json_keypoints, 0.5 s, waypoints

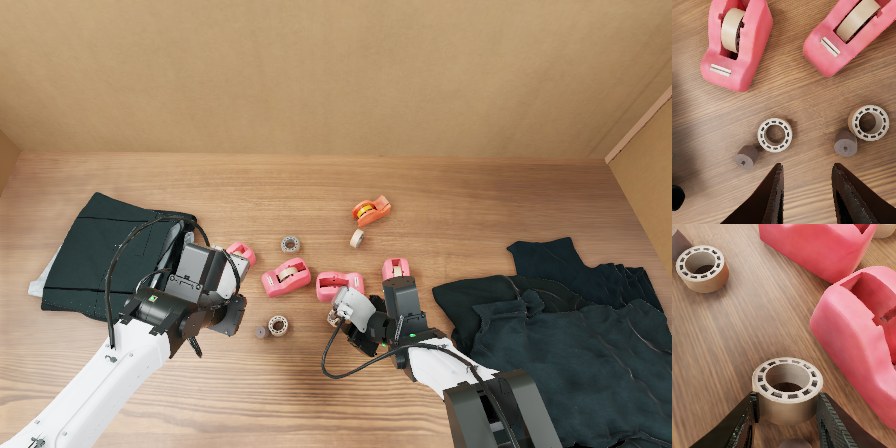R 325 -79 40, 37 63 -68, 88 -48 3, 34. L 323 138 129, 37 -12 -92, -32 -95 -1, 29. Camera 68 -48 889, 49 -1 -87, 0 -100 2
{"right": {"points": [280.1, -154.4, 121.4, 300.9, -65.6, 38.8, 348.4, -91.8, 40.4]}, "left": {"points": [278.8, 152.5, 239.3, 315.6, 114.8, 128.7, 331.4, 161.0, 129.0]}}

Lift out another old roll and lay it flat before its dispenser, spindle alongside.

{"right": {"points": [274.8, -157.4, 117.1, 294.3, -67.8, 35.5, 339.3, -92.5, 35.4]}, "left": {"points": [278.8, 152.5, 239.3, 315.4, 114.2, 128.7, 331.5, 161.5, 129.0]}}
